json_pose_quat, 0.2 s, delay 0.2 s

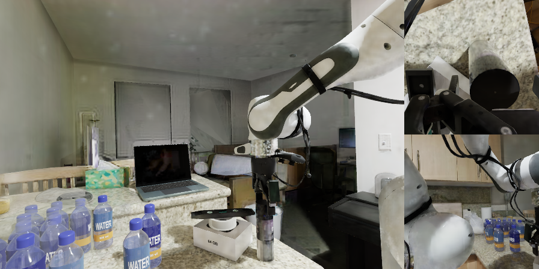R 331 -165 152, -1 0 -100, -76 65 1, 88. Camera 34 399 386, 71 -71 1, -71 -71 -3
{"arm": {"position": [0.331, -0.165, 0.152], "rotation": [0.002, 0.420, -0.908, -0.002], "gripper": 0.088}}

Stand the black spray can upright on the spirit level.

{"arm": {"position": [0.334, -0.167, 0.147], "rotation": [0.001, 0.421, -0.907, 0.000], "gripper": 0.087}}
